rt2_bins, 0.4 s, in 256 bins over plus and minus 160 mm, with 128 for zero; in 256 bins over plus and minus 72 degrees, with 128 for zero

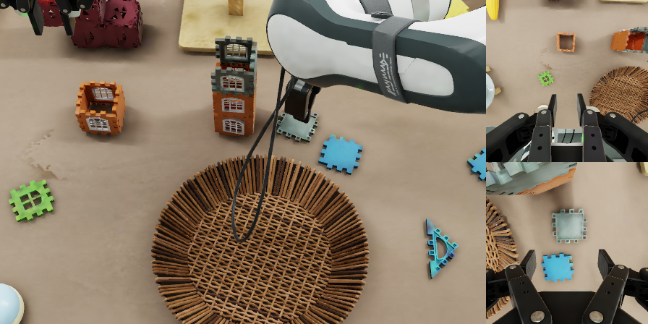R 554 -69 86, 0 0 -100, 91 -41 -1, 72. L 488 218 297, 1 1 -100, 1 -100 -1, 30. Camera -7 2 867, 50 2 -86, 4 -100 0

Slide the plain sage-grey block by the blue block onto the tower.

0 128 131 114 128 128 128 45 128 128 128 128 128 128 168
